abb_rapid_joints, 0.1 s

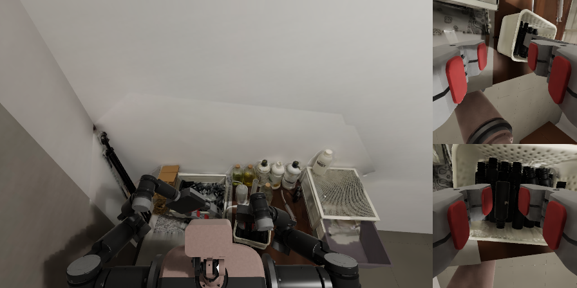R joints -50 112 -157 114 36 -142 -75, 318 -175 104, 13 -2 -99, -18 -98 0, 42. L joints -142 -101 139 -115 -56 109 -94, 320 8 217, 1 -56 -83, -2 -83 56, 65. Camera -126 -27 1223, 69 2 -73, 0 -100 -2
T_ROB_R: MoveAbsJ [-50.3,112.1,-157.0,114.3,35.9,-142.4,-74.6], vmax, fine, tool0;
T_ROB_R: g_MoveTo 41.6;
T_ROB_L: MoveAbsJ [-141.9,-100.8,138.6,-114.6,-56.3,109.2,-93.7], vmax, fine, tool0;
T_ROB_L: g_MoveTo 64.9;

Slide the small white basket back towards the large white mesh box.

T_ROB_R: MoveAbsJ [-45.0,107.2,-150.1,117.2,45.9,-142.4,-72.6], vmax, fine, tool0;
T_ROB_R: g_MoveTo 42.2;
T_ROB_L: g_MoveTo 64.1;
